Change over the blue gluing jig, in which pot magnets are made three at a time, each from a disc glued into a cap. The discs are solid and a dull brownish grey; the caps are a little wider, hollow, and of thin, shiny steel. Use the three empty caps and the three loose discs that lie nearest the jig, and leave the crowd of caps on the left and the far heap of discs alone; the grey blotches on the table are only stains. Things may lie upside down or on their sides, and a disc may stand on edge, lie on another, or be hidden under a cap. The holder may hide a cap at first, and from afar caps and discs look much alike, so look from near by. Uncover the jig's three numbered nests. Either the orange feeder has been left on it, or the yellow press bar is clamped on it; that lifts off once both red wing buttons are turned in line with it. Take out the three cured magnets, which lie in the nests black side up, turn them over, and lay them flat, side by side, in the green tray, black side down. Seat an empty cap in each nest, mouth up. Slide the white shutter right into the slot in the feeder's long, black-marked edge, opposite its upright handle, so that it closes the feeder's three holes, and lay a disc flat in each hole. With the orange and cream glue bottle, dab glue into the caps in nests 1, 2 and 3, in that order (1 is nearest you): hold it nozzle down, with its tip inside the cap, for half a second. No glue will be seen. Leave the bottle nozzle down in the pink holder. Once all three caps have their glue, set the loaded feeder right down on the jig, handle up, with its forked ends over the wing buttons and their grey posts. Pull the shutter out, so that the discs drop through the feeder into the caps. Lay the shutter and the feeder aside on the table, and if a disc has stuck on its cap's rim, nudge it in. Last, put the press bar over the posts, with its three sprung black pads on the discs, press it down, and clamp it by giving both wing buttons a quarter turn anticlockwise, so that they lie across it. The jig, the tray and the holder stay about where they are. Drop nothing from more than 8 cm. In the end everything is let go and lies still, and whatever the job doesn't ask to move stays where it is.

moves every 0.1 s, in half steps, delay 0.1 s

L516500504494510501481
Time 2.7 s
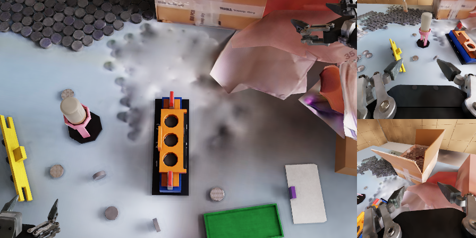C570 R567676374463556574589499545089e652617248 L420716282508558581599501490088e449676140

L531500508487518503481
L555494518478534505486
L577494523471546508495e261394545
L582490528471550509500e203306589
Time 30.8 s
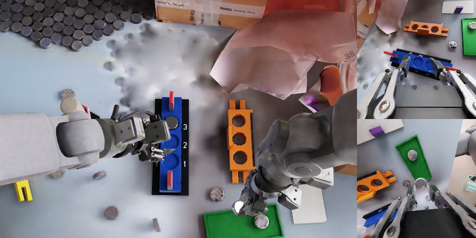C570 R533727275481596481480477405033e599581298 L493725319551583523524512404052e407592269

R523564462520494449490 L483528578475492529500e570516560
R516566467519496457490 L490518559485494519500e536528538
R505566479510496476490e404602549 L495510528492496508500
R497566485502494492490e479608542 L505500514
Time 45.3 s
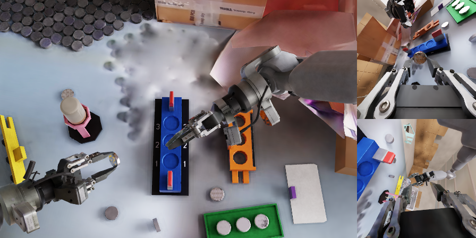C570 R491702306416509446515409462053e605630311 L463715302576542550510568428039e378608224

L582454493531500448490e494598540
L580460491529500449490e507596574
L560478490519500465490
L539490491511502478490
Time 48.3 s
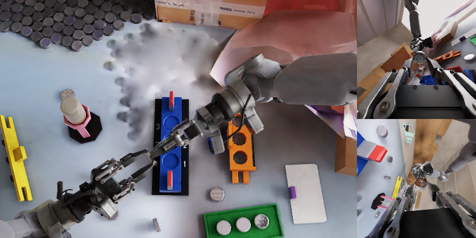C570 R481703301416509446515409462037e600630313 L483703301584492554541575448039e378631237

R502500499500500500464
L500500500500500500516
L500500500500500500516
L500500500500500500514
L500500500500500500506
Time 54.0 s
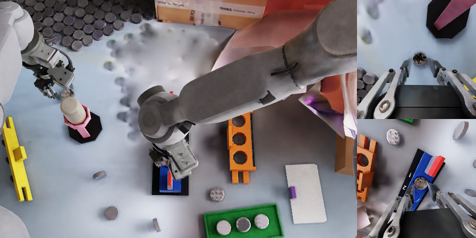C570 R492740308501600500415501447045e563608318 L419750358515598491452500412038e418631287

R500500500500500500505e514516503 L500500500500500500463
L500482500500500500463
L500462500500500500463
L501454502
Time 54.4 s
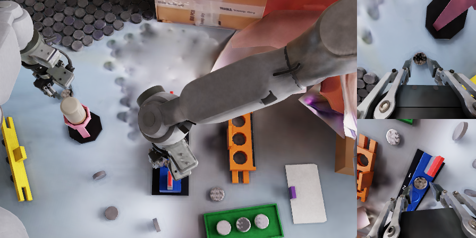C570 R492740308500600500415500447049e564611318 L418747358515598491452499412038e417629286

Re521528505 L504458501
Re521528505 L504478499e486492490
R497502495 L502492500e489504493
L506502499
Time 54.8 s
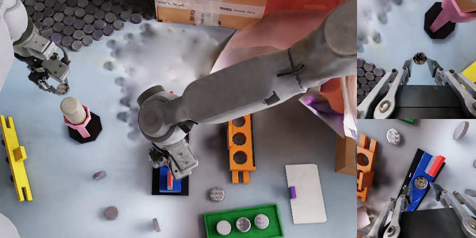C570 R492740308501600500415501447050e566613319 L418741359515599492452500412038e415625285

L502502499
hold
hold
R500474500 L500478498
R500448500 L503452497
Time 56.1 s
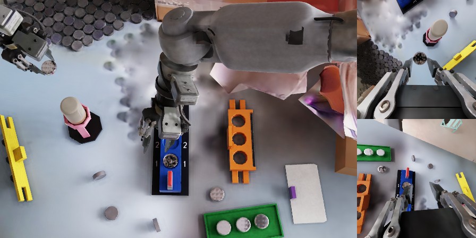C570 R483713306475583451406467492050e581613318 L422701355525597502452514413038e400602266

R473444516451538515500e539562499 L543452451527506472490
R476446515449536514500e542572496 L550460448530506468490
R470442511447538516500 L554472439533506467490
R472446512449538516500 L561478436536508463490e435566367
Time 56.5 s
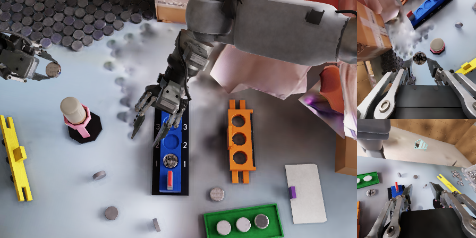C570 R476698308448553433415462536050e589625317 L430691346546585525457546422038e384604240

R475448510451536515500 L564486431538508460490e447584364
R478450507452534513500 L564492429539508458490
R483464504465524510500 L566498423539508458490
R490480500478516505500 L565498425541508457490
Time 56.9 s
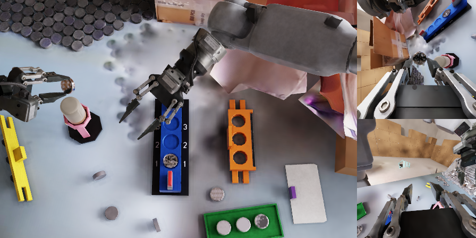C570 R471689310430527434429470563050e595632315 L439688335566561543469574441038e376616217

R495488497489508503500 L564502423539508456490
R501496496 L562506422537506456490
L560508424537506456490
L559508420539506456490
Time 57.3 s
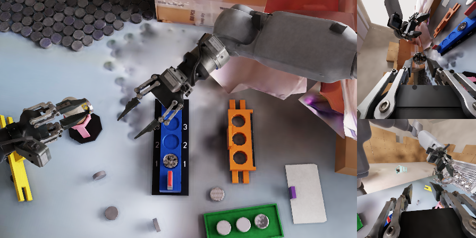C570 R471687310426521436433473569050e597634314 L452686320583519553496596473038e375626205

L557512419539506456490
L557514419539508456490
L540526438526506467490e501524597
L524534459513504480490e505520583
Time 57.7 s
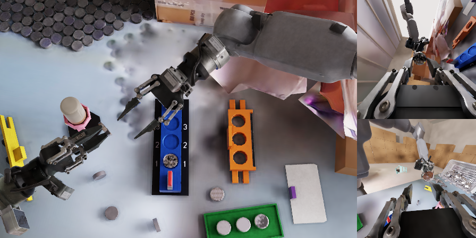C570 R470687310426521436433473569050e597634314 L463686307584480550523597499038e375630213

L508522483504502493490
L501512494
L498506500
hold
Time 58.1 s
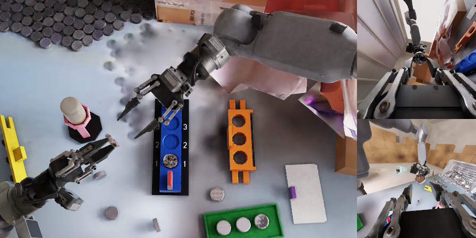C570 R470687310426521436433473569050e597634314 L464688305584477549526597501038e375632221

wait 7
R486502490
R474504481
R469508474
R473510475
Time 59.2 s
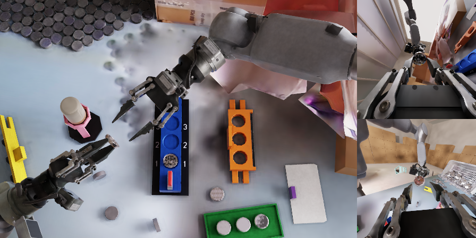C570 R467686308425521437433473569050e596634314 L464688305584477549526597501038e375632221

R478510478
R484510482
R490508489
R497506495
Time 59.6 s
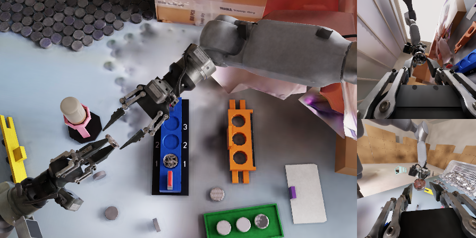C570 R463687305426521436433473569050e594635315 L464688305584477549526597501038e375632221

hold
hold
hold
hold
hold
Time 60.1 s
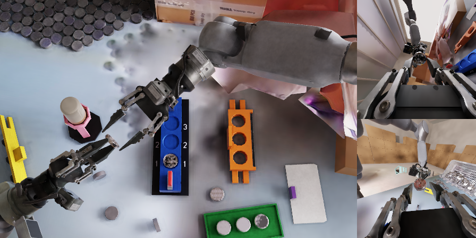C570 R463688304426521436433473569050e593635315 L464688305584477549526597501038e375632221

hold
R500500500500500498460
R500500500500500498460
R500498500500500500460
R500498500500500500463
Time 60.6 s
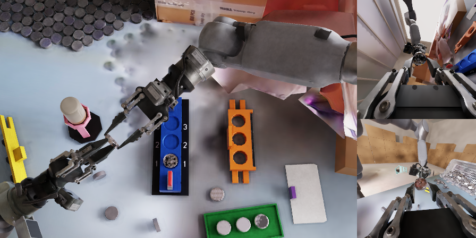C570 R463688304426522436433474569037e593635315 L464688305584477549526596501038e375632221

R500498500502500500463
R500498500502500500463
hold
hold
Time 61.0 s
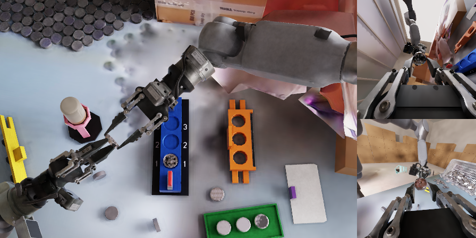C570 R463689304426522437433473569037e593634315 L464689305584477549526596501038e375632221

hold
L500500500502500500516
L500500500502500500516
L500500500500500500513
L498498500500500500505
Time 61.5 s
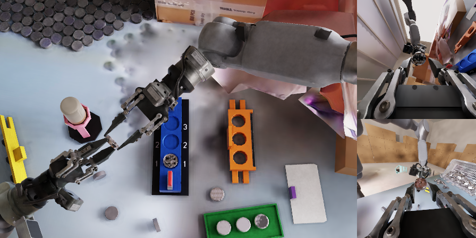C570 R463688304426522436433473569037e593634315 L464689305584477549526597501052e375632222

hold
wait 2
R518498512 L487502495
R536494523500500498490 L475506486
R542524531519500480490 L467510484
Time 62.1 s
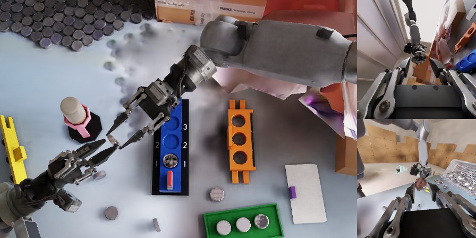C570 R466688305427522436432474569037e594632315 L462689304584476548526596501052e375632221

R540554528536498461490 L467512484
R540558520541496457490 L480510491e500490502
R541560518544496455490 L490506498e500490510
R541562516544496455490
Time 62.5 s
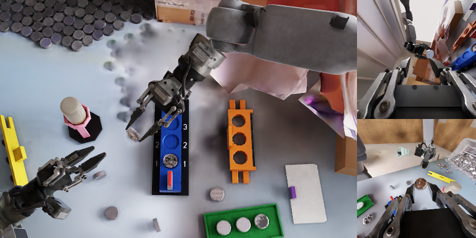C570 R474699311437555445425476562037e596622315 L458690301584477548526596501052e375631219

R538562513542494455490
R540564514542494453490e442418502
R540566514544494453490e426418501
R544566515544492453490
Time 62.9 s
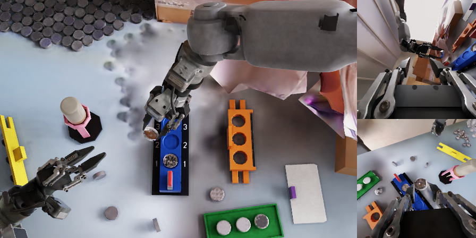C570 R484715317466590471417486553037e585606315 L457690301584477548526596501052e375631220

R544566513542492453490
R536568511537494456490
R533572508534494461490
R520562503518496478490
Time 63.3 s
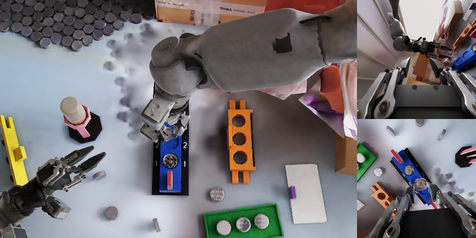C570 R492728322497600498413498549037e569599315 L457690301584477549526597501052e375631220

R508552494504496493490
R504530501e502532511
R503512497e507522506
R497502495
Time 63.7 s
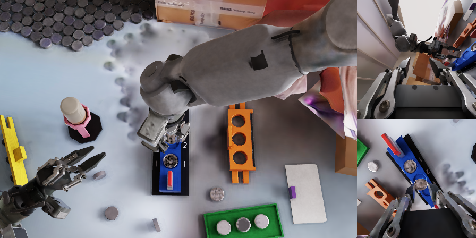C570 R493735321500600500412500547037e563601316 L457690301584477549526597501052e375631220

hold
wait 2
R499512498
R499522496
R499524496
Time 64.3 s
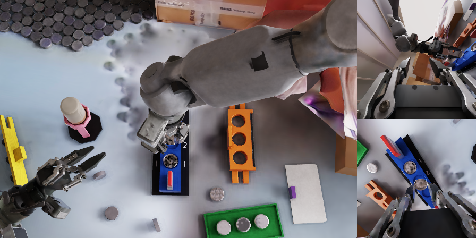C570 R492736320500600500412500547037e564603317 L457690301584477549526597501052e375631220

R501520496e506532508
R500516500e512534509
R497514495
R498508500
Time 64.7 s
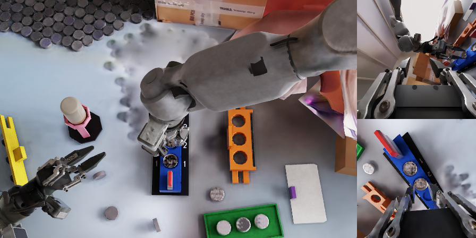C570 R492740320500600500412500547037e564608318 L457690301584477549526597501052e375631220

hold
hold
hold
R500500500500500500514
R500500500500500500514
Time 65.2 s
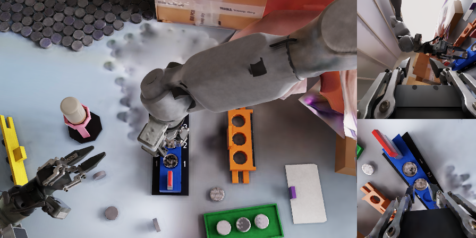C570 R492740320500600500412500547038e564609318 L457690301584477549526597501052e375631220

R500500500500500500512
R500500500500500500505e506508501
Re506508501
hold
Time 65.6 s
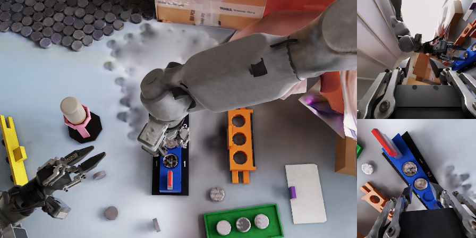C570 R492740320500600500412500547050e565609318 L457690301584477549526597501052e375631220

hold
hold
hold
R500500500500500500460
R500500500500500500460
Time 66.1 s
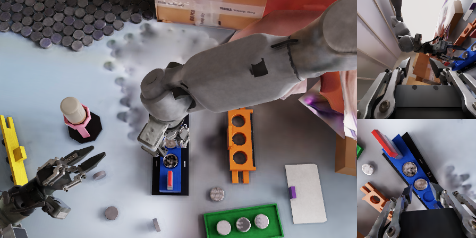C570 R492740320500600500412500547045e565610318 L457690301584477549526597501052e375631220

R500500500500500500460
R500500500500500500464
R500500500500500500464
R500500500500500500464
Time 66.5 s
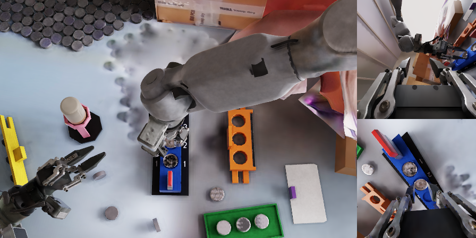C570 R492740320500600500412500547037e565610318 L457690301584477549526597501052e375631220

hold
hold
R501500502
R501500504
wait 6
R500500500500500500515
R500500500500500500515
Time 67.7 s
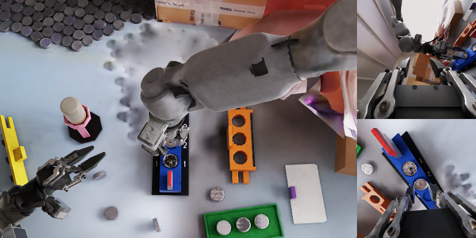C570 R493740320500600500412500547037e565610318 L457690301584477549526597501052e375631220

R500500500500500500512
R500500500500500500505
hold
hold
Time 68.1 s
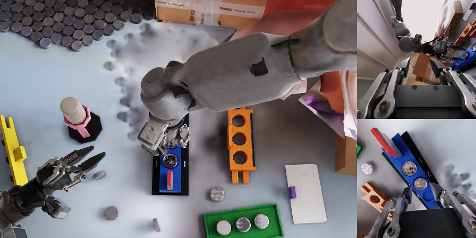C570 R493740320500600500412500547050e566609318 L457690301584477549526597501052e375631220

R500478500
R500458500
R520454478
R540462454
R567480426
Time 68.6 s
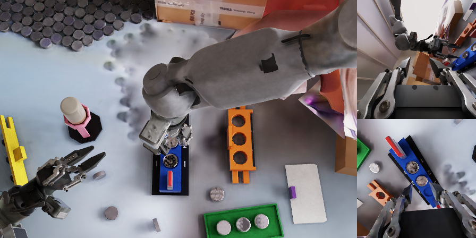C570 R495734318500600500412500548050e569605317 L457690301584477549526597501052e375631220

R581492413
R589502404
R587506404e539466483
R579522412e519472488
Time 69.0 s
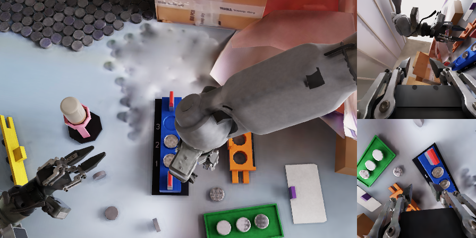C570 R512733299499600500412499548050e582601315 L457690301584477549526597501052e375631220

R578534426
R556534448
R536528461e485498503
R514516483e479490501
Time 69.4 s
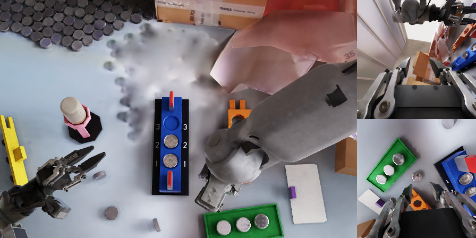C570 R522738289500600500412500548050e584600314 L457690301584477549526597501052e375631220

R512504493
R502500499
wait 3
R500516498
R499534496
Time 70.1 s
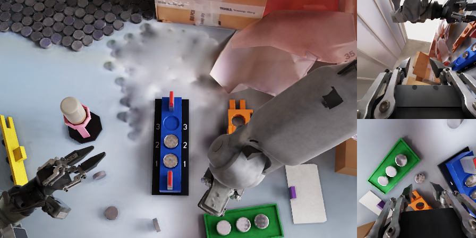C570 R523740288500600500412500547050e581599314 L457690301584477549526597501052e375631220

R499542494e458516512
R501542494e454512510
R504534499
R505528497
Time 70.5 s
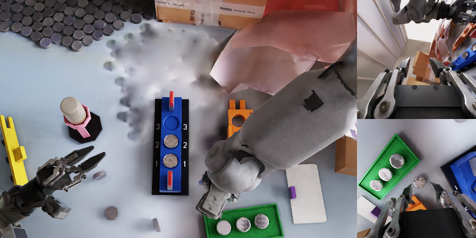C570 R522748288500600500412500547050e575603316 L457690301584477549526597501052e375631220

R502516499
R502506500e487496501
Re488492499
hold
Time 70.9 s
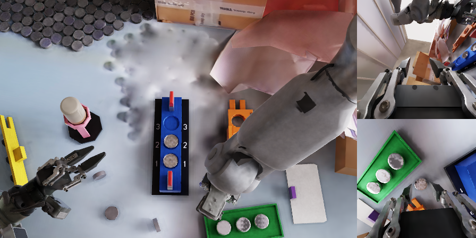C570 R523750287500600500412500547050e574604317 L457690301584477549526597501052e375631220

hold
hold
hold
R500500500500500500460 L522510495502490507500
R500500500500500500460 L541518491505480512500
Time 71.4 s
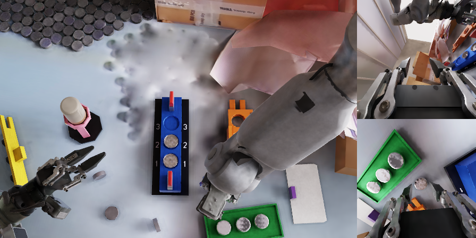C570 R523750287500600500412500547045e573604317 L458691302584478550525597502052e375631220

R500500500500500500460 L573526479507472514500
R500500500500500500463 L592536475508464518500
R500474500500500500463e490464489 L578524474505474512500e505518547
R500448500500500500463e496438481 L557512477501486504500e508512560
